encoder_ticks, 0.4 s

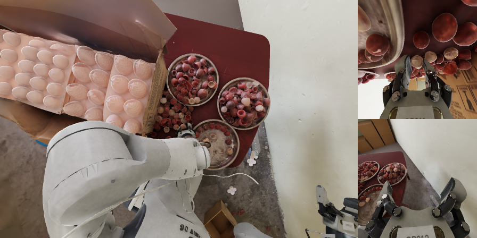R joints -80 -58 121 -130 -35 -8 79, 456 -350 297, 92 25 -29, 25 -97 -2, 126. L joints 152 82 -130 -115 32 -32 -44, 342 143 31, 22 26 -94, -66 75 6, 29. Camera 389 200 704, -3 -2 -100, 53 -85 0
1142,1393,3421,569,1653,1961,2952,126,3778,2982,571,738,2414,1682,1552,29

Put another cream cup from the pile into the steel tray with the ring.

1142,1393,3421,569,1653,1961,2952,126,3729,2973,547,717,2380,1656,1548,23
